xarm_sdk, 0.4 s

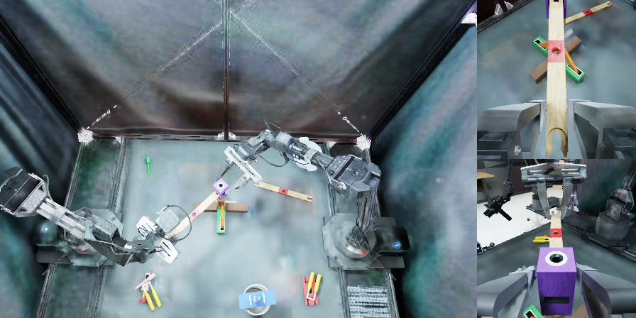R 127 4 236, -69 68 -25, 70 71 0, 36. L -16 144 214, 48 -46 -75, -70 -71 -2, 21. Camera -253 -18 1228, 43 -3 -90, 1 -100 3
right.set_servo_cartesian([127.1, 4.1, 235.6, -179.5, -75.6, 134.7])
right.set_gripper_position(497)
left.set_servo_cartesian([-16.1, 143.7, 213.5, -178.8, -41.7, -45.2])
left.set_gripper_position(292)

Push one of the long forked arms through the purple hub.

right.set_gripper_position(458)
left.set_servo_cartesian([-5.4, 132.1, 211.1, -178.4, -41.7, -45.5])
left.set_gripper_position(0)
